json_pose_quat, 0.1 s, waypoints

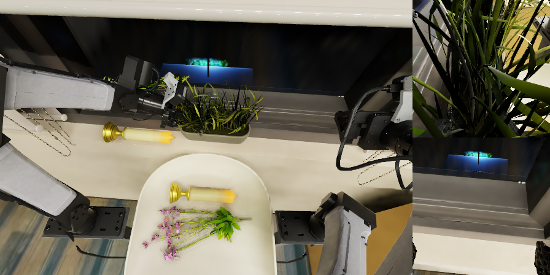R 190 -349 240, 84 1 -54, 1 -100 -1, 94. L 267 21 141, -7 -93 -35, -100 8 -2, 31. Camera -79 -23 573, 54 2 -84, 2 -100 -1
{"right": {"position": [0.190, -0.349, 0.240], "rotation": [0.006, -0.877, -0.004, -0.481], "gripper": 0.094}, "left": {"position": [0.267, 0.021, 0.141], "rotation": [0.412, 0.553, -0.608, 0.393], "gripper": 0.031}}

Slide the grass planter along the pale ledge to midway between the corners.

{"left": {"position": [0.267, 0.024, 0.111], "rotation": [0.415, 0.569, -0.607, 0.368], "gripper": 0.000}}
